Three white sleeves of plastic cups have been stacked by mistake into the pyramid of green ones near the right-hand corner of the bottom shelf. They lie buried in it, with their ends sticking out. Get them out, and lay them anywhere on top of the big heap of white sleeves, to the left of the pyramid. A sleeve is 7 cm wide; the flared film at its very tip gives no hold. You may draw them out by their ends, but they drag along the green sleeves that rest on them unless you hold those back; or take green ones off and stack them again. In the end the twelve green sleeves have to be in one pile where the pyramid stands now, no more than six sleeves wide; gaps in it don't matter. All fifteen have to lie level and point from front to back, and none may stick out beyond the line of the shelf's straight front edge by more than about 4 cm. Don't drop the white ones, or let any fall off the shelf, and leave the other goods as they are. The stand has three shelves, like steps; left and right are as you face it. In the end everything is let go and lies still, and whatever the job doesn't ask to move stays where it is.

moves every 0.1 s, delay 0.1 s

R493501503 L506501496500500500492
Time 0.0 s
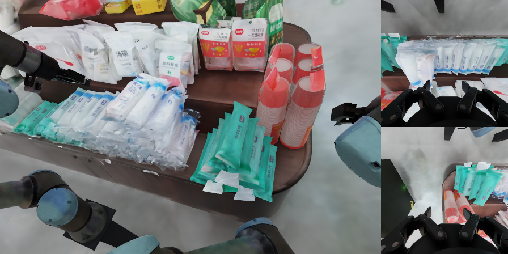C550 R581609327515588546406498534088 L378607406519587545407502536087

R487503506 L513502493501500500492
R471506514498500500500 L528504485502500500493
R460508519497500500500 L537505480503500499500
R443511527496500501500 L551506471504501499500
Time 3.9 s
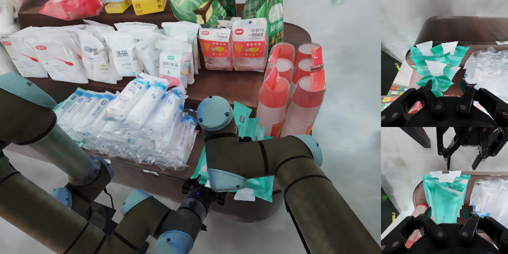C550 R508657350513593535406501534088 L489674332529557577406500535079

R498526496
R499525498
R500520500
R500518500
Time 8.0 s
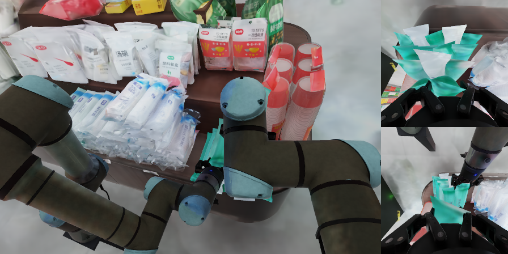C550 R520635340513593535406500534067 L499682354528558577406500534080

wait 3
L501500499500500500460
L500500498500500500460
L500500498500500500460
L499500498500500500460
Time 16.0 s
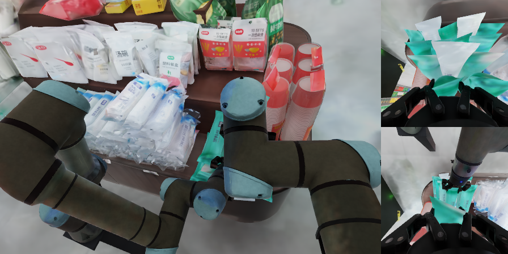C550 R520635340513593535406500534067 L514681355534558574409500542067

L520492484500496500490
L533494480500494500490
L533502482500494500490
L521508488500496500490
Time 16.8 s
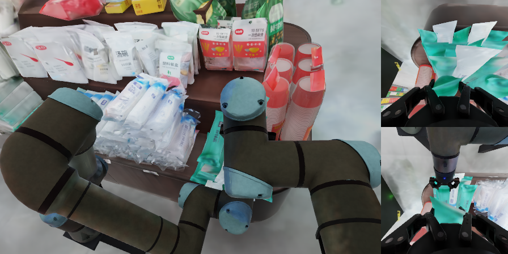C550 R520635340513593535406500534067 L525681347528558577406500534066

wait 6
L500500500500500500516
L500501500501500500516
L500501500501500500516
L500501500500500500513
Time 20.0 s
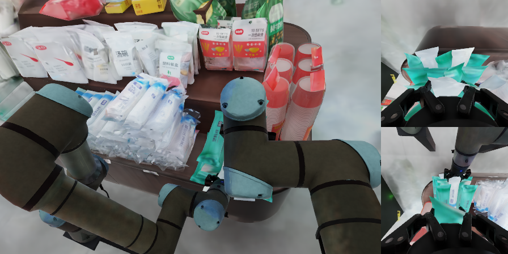C550 R520635340513593535406500534067 L505698344524571566406500534082

L500500500500500500460
L500500500500500500460
L500500500500500500460
L500500500500500500460
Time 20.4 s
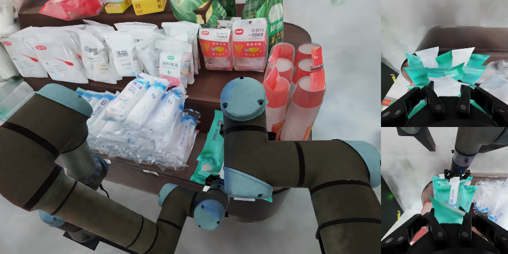C550 R520635340513593535406500534067 L505698344524571566406500534067

L500500500500500500460
hold
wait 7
L498497494
L496495489
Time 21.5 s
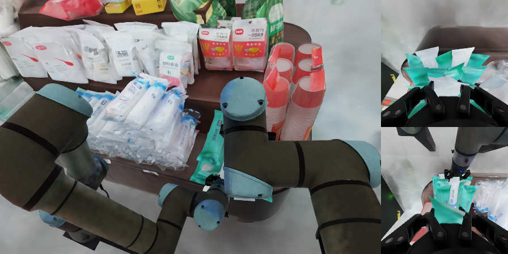C550 R520635340513593535406500534067 L505698344524571566406500534067

L494482486
L494471487
L494456492
L496450496
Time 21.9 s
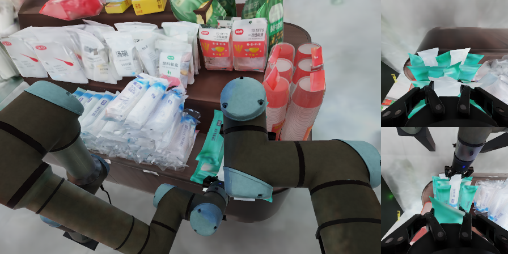C550 R520635340513593535406500534067 L503689339524571566406499534066

L497443500
L499440499
L487440506
L473443512
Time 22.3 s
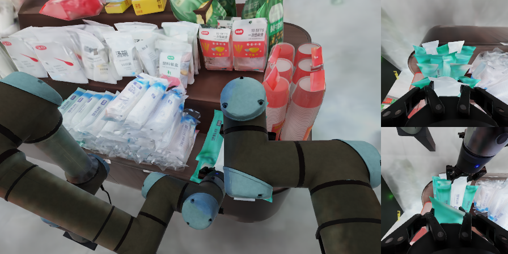C550 R520635340513593535406500534067 L501668340524571566406499534066

R494503500501500500490 L454452521
R488507500503500499490 L445459526
R475516501506500498490 L446468526
R468521501507500497490 L454472522
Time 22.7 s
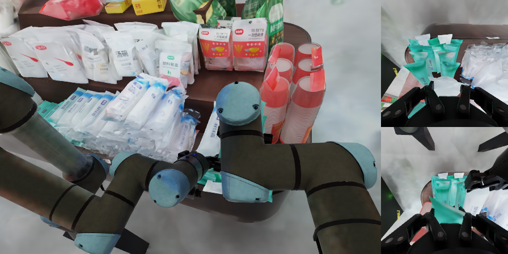C550 R516637341514591538406500534067 L483652349524571566406500535066

R470520501506500498490 L469481515
R478514500504500499490 L478487510
R489507500 L491495505
R495503500 L496498502
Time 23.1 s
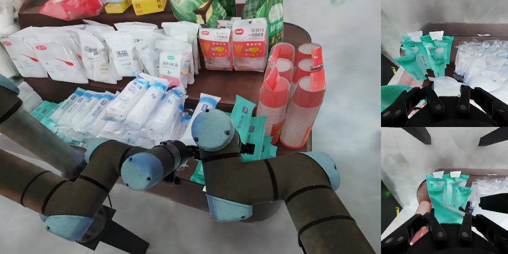C550 R507643341515589544406500534067 L474646353524571566406500535066

hold
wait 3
L495495502
L490489503500501500490
L479475507500503500490
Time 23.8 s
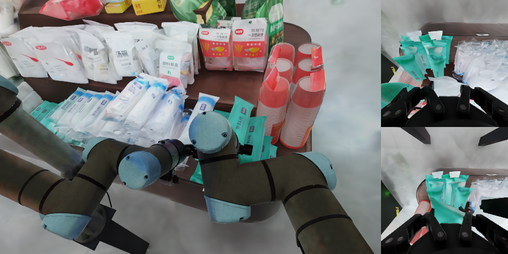C550 R507643341515589544406500534067 L473645354524571566406500535066

L471466510500505500490
R499506500502500499490 L460454514500507500490
R498512500503500499490 L454447516500509500490
R494525500507500498490 L448444519500510500490
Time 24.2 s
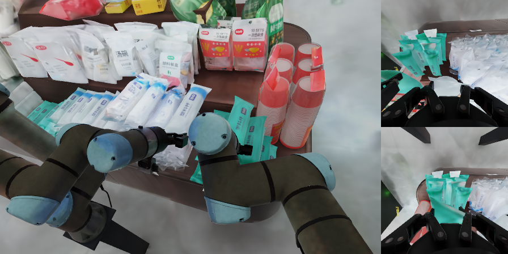C550 R507645341516587546406500534067 L459629359529571564409499542066

R493533501509500497490 L447445521500510499490
R491545501510500496490 L444452527500511499490
R492549501509500496490 L441457532500512499490
R494551500506500498490 L443470535500512500490
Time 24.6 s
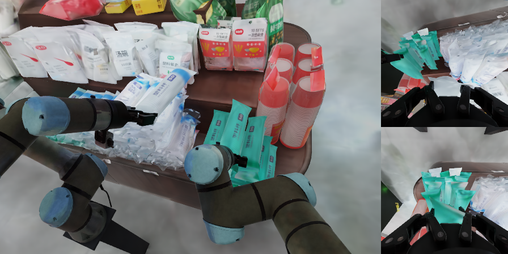C550 R504659342520581556406500534067 L439611369539571559416500555066

R497547499 L448479535500512500490
R500544499 L455490533500510500490
R500543499 L459494531500509500490
R501536499 L458499530500507500490
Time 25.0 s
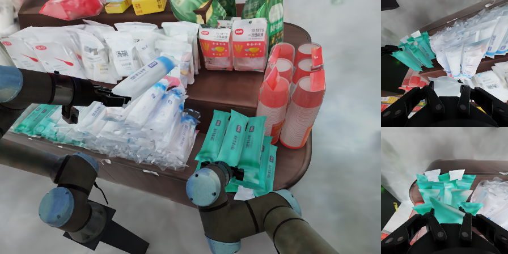C550 R503676342521579558406500534067 L422605381546571553424500565066

R502529499 L454499532500506500490
R502522499 L446501532500502500490
R502521499 L441501531500498500490
R501518499 L432502528500492500490
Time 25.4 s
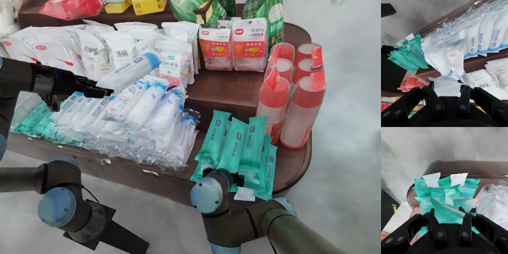C550 R504686341521579558406500534067 L403605393549571552427500568066

R501516500 L427502528500488500490
R500514500 L423503525500484500490
R500514500 L423504524500483501490
R500514500 L426515522500483500490
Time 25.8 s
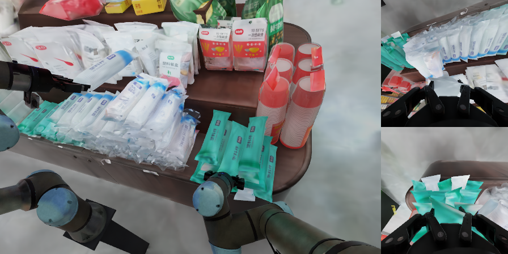C550 R504691341521579558406500534067 L376606403538571560416500554066

R500515500 L429527521500484500490
R500514500 L448550515500488500490
R499514500 L464565510500491500490
R499512500 L484578504500496500490
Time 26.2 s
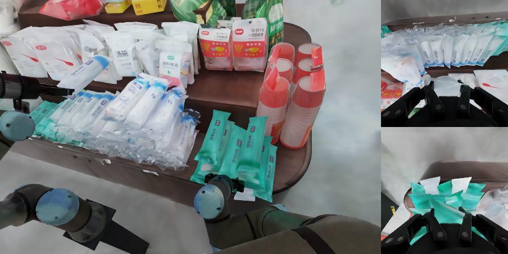C550 R504696341521579558406500534067 L356621410528571565408500539066

R500510500 L493578502
R500506499 L500577500
R500502500 L500573500
L500559499
